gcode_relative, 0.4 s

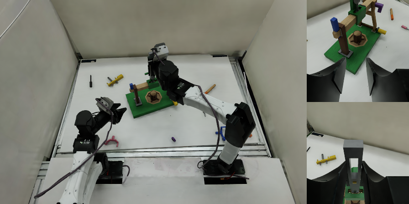R 422 41 352, 94 34 -1, 34 -94 0, 24. L 239 195 234, 78 -62 -8, -63 -78 1, 36. Camera -191 23 964, 53 2 -85, -1 -100 -3

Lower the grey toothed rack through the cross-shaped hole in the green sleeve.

T1 G91 G1 X-0.2 Y0.6 Z-9.5 A0.0 B0.0 C0.0 S0.0
T2 G91 G1 X0.0 Y0.0 Z0.0 A0.0 B0.0 C0.0 S35.4
